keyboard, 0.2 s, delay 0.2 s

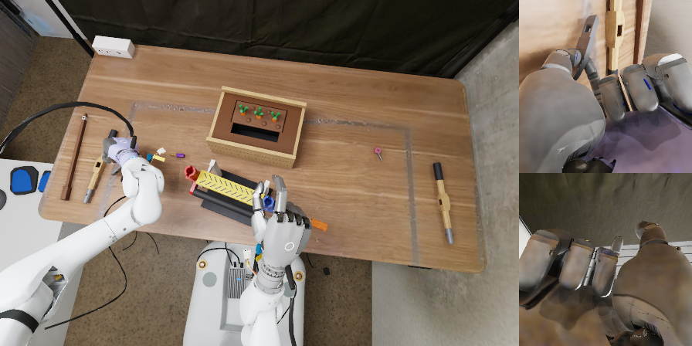R 18 543 130, -12 22 97, -72 66 -24, 25, tips -62 -143 230, -58 -176 230, -30 -142 132, -10 -145 128, 10 -152 121. L -447 852 265, -52 80 -29, -61 -11 79, 5, tips -49 165 210, -50 180 213, -24 158 120, -4 160 116, 15 166 107. Camera 882, 0 96 27, 100 0 0

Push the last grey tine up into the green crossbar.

R> z2 L> a1 f6 x5
